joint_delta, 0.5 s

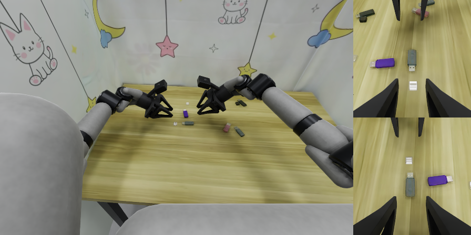R joints -26 27 -26 -92 -6 21 -74, 570 -33 84, 0 70 -71, 100 -1 0, 35. L joints -19 29 -16 -84 3 3 -78, 566 86 73, 1 -84 -54, -100 -1 -1, 33. Torso joints 575. Base. Camera 65 61 555, 70 0 -72, 0 -100 0

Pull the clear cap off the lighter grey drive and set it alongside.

done
